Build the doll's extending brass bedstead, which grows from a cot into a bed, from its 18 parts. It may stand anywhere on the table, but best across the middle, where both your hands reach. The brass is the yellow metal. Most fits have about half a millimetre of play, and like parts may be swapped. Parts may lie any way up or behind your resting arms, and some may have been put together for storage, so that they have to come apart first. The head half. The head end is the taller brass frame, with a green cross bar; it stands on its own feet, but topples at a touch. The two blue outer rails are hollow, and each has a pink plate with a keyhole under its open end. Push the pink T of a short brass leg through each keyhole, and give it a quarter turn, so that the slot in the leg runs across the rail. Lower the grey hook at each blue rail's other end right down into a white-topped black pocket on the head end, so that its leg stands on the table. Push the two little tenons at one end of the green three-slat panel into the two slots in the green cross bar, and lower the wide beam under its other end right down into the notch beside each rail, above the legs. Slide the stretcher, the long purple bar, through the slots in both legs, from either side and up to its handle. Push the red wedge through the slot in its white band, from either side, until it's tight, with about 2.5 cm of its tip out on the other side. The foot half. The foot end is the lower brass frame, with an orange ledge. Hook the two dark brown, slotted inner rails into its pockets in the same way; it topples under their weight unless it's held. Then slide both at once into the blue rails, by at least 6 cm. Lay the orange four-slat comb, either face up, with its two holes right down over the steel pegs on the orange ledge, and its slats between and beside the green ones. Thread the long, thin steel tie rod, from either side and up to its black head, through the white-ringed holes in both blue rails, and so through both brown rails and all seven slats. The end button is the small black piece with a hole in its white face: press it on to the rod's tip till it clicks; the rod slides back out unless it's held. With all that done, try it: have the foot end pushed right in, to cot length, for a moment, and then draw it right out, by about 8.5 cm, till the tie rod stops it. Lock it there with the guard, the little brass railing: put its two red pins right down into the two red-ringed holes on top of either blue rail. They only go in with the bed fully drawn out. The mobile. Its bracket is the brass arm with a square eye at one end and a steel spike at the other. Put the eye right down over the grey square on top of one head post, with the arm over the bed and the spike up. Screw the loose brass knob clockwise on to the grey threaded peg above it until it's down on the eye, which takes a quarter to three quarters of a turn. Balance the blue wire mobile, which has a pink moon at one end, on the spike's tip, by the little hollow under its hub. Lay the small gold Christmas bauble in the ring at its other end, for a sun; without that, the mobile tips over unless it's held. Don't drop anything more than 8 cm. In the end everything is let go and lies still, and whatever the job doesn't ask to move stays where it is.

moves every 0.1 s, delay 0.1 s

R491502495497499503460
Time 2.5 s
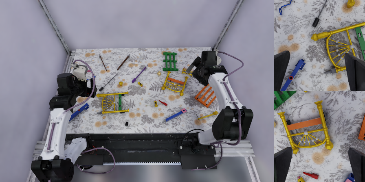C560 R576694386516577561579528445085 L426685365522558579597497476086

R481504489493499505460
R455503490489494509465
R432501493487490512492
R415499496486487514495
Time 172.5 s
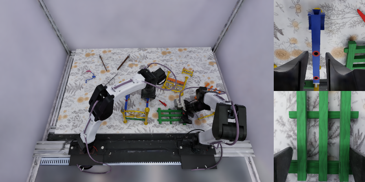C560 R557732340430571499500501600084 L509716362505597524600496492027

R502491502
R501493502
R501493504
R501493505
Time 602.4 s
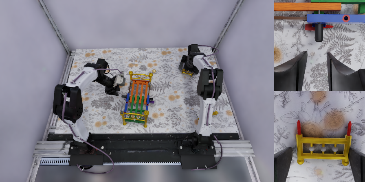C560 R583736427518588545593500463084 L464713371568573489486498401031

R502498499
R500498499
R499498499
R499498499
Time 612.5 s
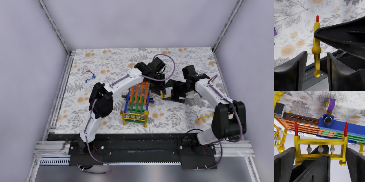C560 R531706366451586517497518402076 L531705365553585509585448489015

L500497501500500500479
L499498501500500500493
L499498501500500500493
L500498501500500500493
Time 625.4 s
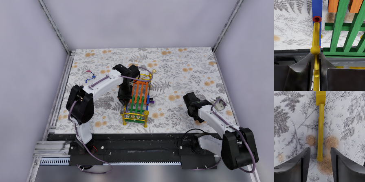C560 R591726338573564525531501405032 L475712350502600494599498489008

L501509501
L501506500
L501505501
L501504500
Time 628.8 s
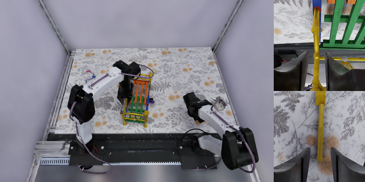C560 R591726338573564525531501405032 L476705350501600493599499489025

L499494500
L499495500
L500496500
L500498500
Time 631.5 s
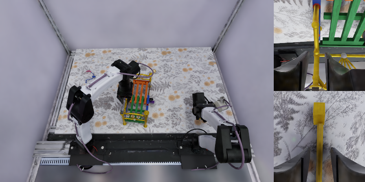C560 R601734340574564521529497404032 L476703350502600495599498489025

R501504504
R500503505
R499502505
R499502505
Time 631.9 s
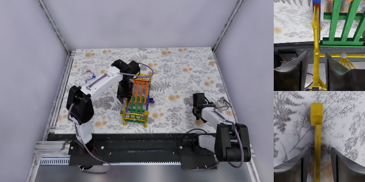C560 R601734340574564521529497404032 L476703350502600495599498489025

R499502505
R499502504
R499502503
hold
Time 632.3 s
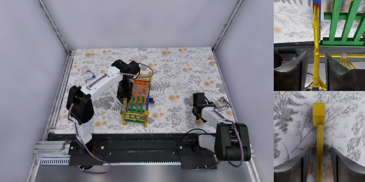C560 R601735341573565522529499404032 L476703350502600494599498489025

hold
hold
R501500499500500500467
R501500499500500500467
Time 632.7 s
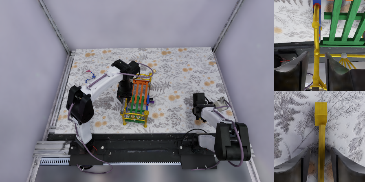C560 R601735341573565522529499404022 L476703350502600494599498489025

R500500499500500500479
R500499500500500500492
R500499500500500500492
R500499500500500500492
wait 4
R500498495497500500492 L505496505501502494521
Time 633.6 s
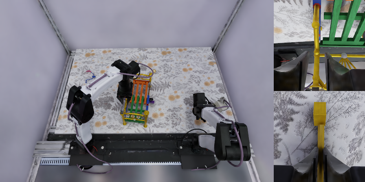C560 R601735341573565522529499404009 L476703350502600494599498489025

R499496490495500500492 L511491510503504488521
R498487489494499501492 L514483525510506477516
R497477491493498501492 L515475539517508466500
R487465509495490505492 L508469547525509461500
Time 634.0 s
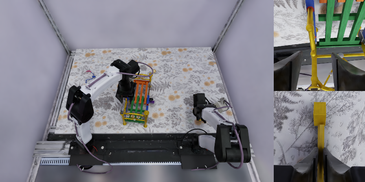C560 R601734337572566519530495405009 L478703353514599496598486486046

R477456527497481508492 L504464550531511459500
R462458541497470511492 L498469541531510464500
R450464546496461513492 L494475534530510470500
R440474545494455512492 L496482524522507480500
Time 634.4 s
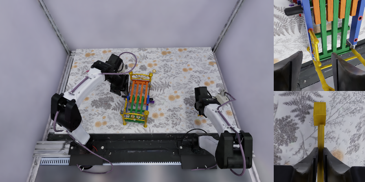C560 R593721347561572533549498413009 L472699363544588516589460477046

R436479543494453511492 L499485517516506487500
R432483540495451510492 L506484514512505491500
R431483539497451509492 L506487510509504493500
R428480539501450509492 L505487507508503494500
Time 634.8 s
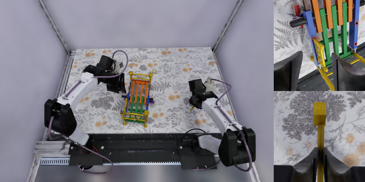C560 R576718355535581547582498443009 L471698365551583522585455471046

R425477540505450509492 L504487507507502495500
R422476538508450509492 L504487507507502496500
R420474535509450509492 L503486507507501496500
R418473532511449508492 L503487506506501496500
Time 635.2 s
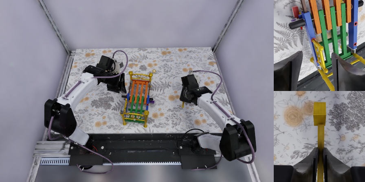C560 R557715362504583555599505486009 L472698366553582523584455470046

R416471529513449508492 L502490504504501497500
R415470525516450509492 L501495503
R413469521517450510492 L501499502
R412468517519450510492
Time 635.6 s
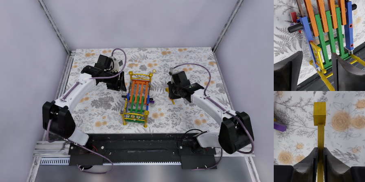C560 R537712365474580554594510532009 L472695367555579526582453467046

R409467515520450511492
R406466511522451512492
R405466507523451514492
R405472504522456514492
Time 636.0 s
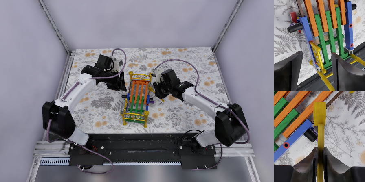C560 R515710366447573543570509571009 L472695367555579526582453467046

R406478502521460514492
R424484502516471512492
R442488503511479510492
R463483506508488509492
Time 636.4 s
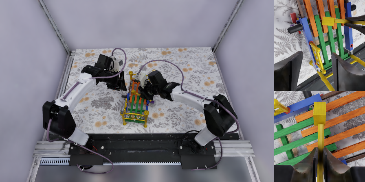C560 R495713363431567529543505590009 L472695367555579526582453467046

R473478509508493509492
R479476510507495509492
R481477509507496509492
R482478509506496508492
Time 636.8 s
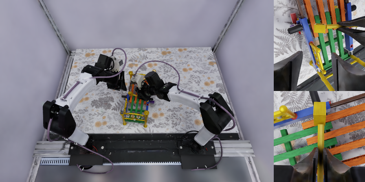C560 R494713363430566528541504591009 L472695367555579526582453467046

R482478508506496508492
R484480508505497507492
R489487506504498506492
R494495502501499503492
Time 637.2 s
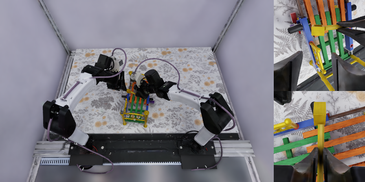C560 R490707366425559530539502592009 L472695367555579525582453467046

R499502499
R501504498
R502504498
R502503499
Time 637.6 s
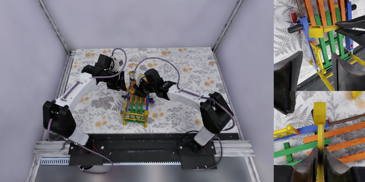C560 R489707366424558530538502593009 L472695367555579526582454467046

R502503499
R502503499
R502503499
R502503499
R502503499
R502503499
R502503499 L502502504502499500500
R502503499 L505503508503499500500
R502503498 L509509511
R502503498 L512513513
R501502498 L513516514
R502503499 L511512509
R501502499 L509511507501499500500
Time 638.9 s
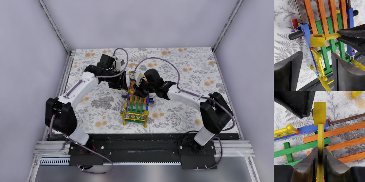C560 R489707366424558529538502593009 L475698371555579527583454467046

R501502499 L507511505
L507513504
L508514503
L507513502
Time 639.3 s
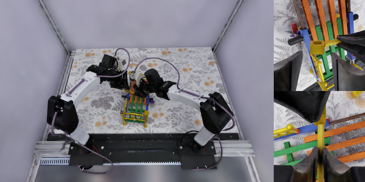C560 R489707366424558529538503592009 L476699372555579527583454467046

L506514500499500501500
L504517498
L503516497
L502514497
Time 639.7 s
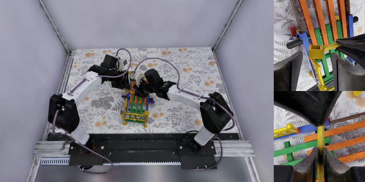C560 R489708366425559529538503592009 L477701373555579527582454466046

L501512497
L501512497
L501512496
L501512496
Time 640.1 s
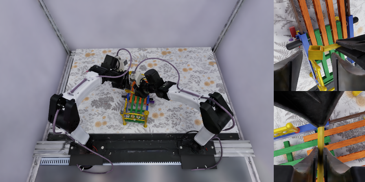C560 R489708366425559529538503592009 L478701373555579527582454466046

L500510496
L501505499
L500502501
hold
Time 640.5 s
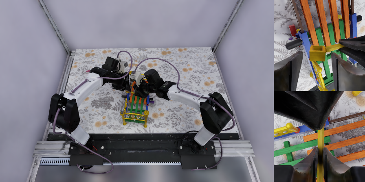C560 R489708366425559529538503592009 L478703372554580527583455467046

hold
hold
L500500499499500501460
L500500499499500501460
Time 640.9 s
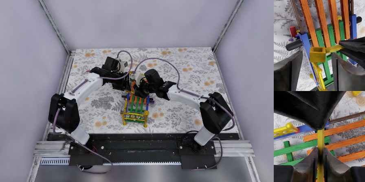C560 R489708366425559529538503592009 L478704372554580527583455467035

L500500499499500501465
L499500500500500501478
L499500500500500501478
L499499500500500501478
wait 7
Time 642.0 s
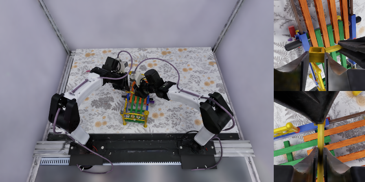C560 R489708366425559529538503592009 L478704372554580526583454467023

hold
hold
hold
hold
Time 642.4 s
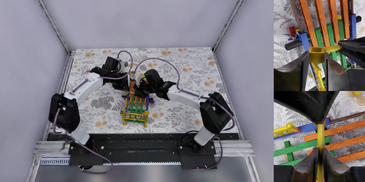C560 R489708366425559529538503592009 L478704372554580526583455468023

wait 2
R500499501501500500518
R500499501501500500518
R500499501501500500516
L501498502
L502497503
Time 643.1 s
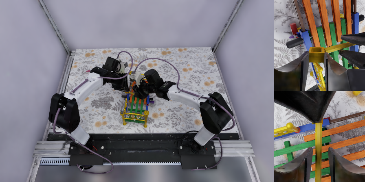C560 R489708366425559529538503592025 L477704371552581526584456468023

L502497503
L502498503
L502498502
L502498502
L502498502
L502498501
L502499500
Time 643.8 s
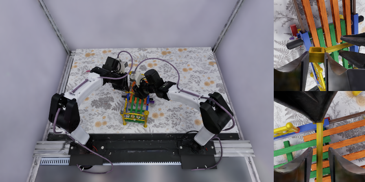C560 R489708366425559530538503592025 L478704372553581526584456468023

hold
hold
hold
hold
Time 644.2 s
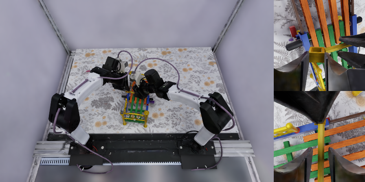C560 R489708366425559530538503592025 L478704372554580527583455467023

hold
R503498494494501498500
R507496488489503497500
R507471479480509501500
R505444473474514507500
R507426469468519512500 L498500496497499500490
R510422464464522515500 L495501495496498501490
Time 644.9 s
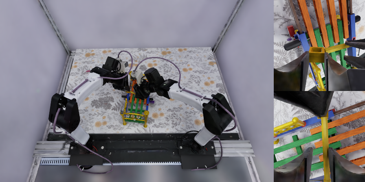C560 R491700361427563527548518586026 L478703371555580525582454467023

R515439461459524513500 L491487492492493498490
R519461460454525509500 L488474488488489495490
R521479465450526505500 L481461486484482490490
R522484469449527503500 L476448486484477485490
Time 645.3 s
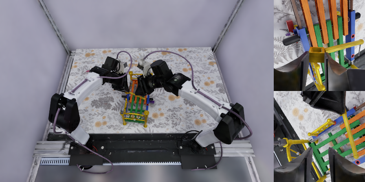C560 R494682351425562523561553559026 L475700370555580523583448480023

R520483472450527503500 L474447481482475482490
R520480473452528503500 L476451475480475481490
R518480475453528503500 L482458471477476481490
R517481477453528503500 L486465468475477481490
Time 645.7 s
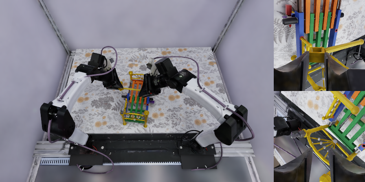C560 R498678346428568517570568521026 L468688367561574527576436504023

R515483481453529502500 L490470466473477481490
R514485483453529501500 L491474464471478481490
R511487487454530500500 L494479462469479481490
R508489491455531500500 L496484461466480481490
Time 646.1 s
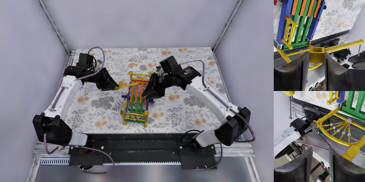C560 R502674343431572510568569476026 L464678360568568528560427532023

R500499494460527499500 L499487461465481481490
R494507496464523499500 L501487462464482481490
R493511495473516498500 L503488462463483482490
R494515494479510498500 L505488463462484482490
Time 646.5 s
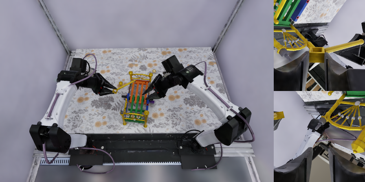C560 R501673343433574506558557442026 L463673351575563522538432562023

R497514493484505498500 L507490464461485483490
R499513494487502498500 L508492465460486483490
R499509495490501498500 L509494466459487485490
R499509496491501498500 L510495467459489486490
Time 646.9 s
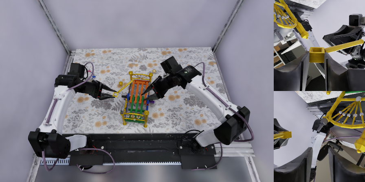C560 R500674343433574504556554438026 L465671344580558515523447581023

R499509496491501498500 L511498468458490487490
R500509496492501498500 L513501468458492488490
R500508495492500498500 L514511469461495490490
R501506495494500499500 L515519470464497492490
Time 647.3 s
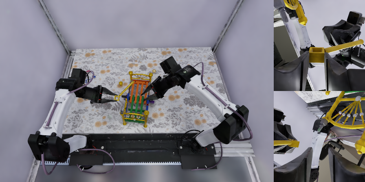C560 R500675343434575502556551435026 L468672338584553505512473596023

R501503495496500499500 L511526474471499494490
R501501497 L507528479477499496490
R501501498 L504520487485499497490
L502512490489499498490
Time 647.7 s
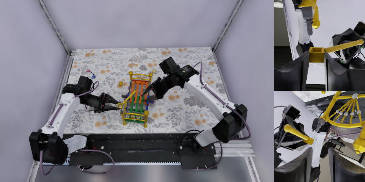C560 R500676342434575499556548433026 L470682332586551493511495599023

L502504493492499497490
L502501493493500497490
L502500493493500497490
L501499493493500498490
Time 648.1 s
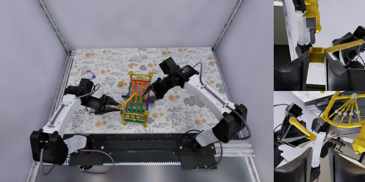C560 R500676342434575499556548433026 L470683332586551494511495599023

L501499493493500498490
L501499492493500498490
L501500493493500498490
L501500494494500499490
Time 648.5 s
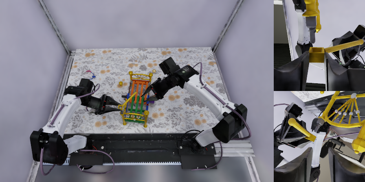C560 R500676342434575499557548433026 L471683331587549493511496599023

L500500495495500500490
L500500497497500500490
hold
hold
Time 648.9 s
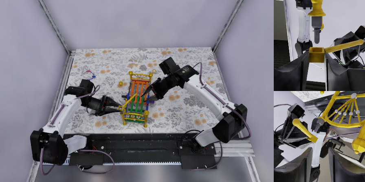C560 R500676342434575499557548433026 L471683330587548491511500599023

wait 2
L499503501501499502490
L499505502501499503490
L500506502502500504490
L500507503505500505490
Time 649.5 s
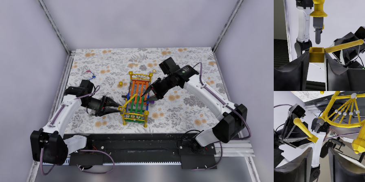C560 R500676342434575499557548433026 L471683330587548490510502599023

L500510503505501505490
L499514505506500504490
L499516505505500504490
L499516505505500504490
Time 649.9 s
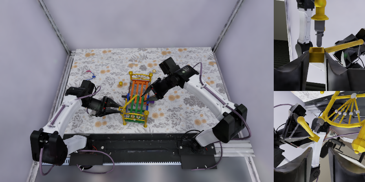C560 R500676342434575499557548433026 L471685329586549490511502599023

L499513506505500504490
L499513506505500503490
L498514504504499504490
L498514504503500504490
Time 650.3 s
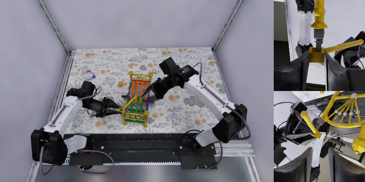C560 R500676342434575499556548433026 L471687329586549490511501599023

L498511504503500504490
L498509504503500504490
L498508504503500504490
L498508504503500504490
L498508504503500504490
L498508504503500504490
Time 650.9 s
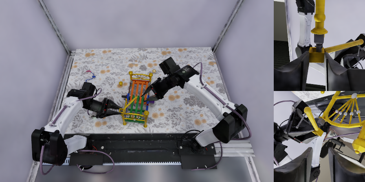C560 R500676342434575499556548433026 L471689329586550490511501599023

L499507504503500503490
L499505503503500502490
L500503502
L500502501
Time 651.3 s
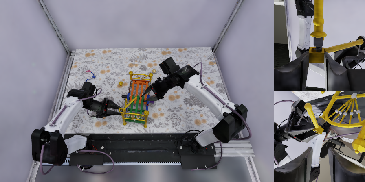C560 R500676342434575499556548433026 L471689330585552491511500599023

L499502501
L499502500
L499502500
L499502500
L499502500
L499502500
L499502500
L499502500
hold
